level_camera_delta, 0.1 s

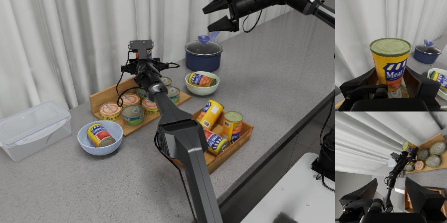R 121 283 888, -93 36 -7, 30 85 43, 68. L -83 470 995, -11 22 97, 99 0 11, 54. Camera 623, 0 57 82, 100 0 0

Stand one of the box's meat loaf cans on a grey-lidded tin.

R499493516491511502501 L500503500500500499459
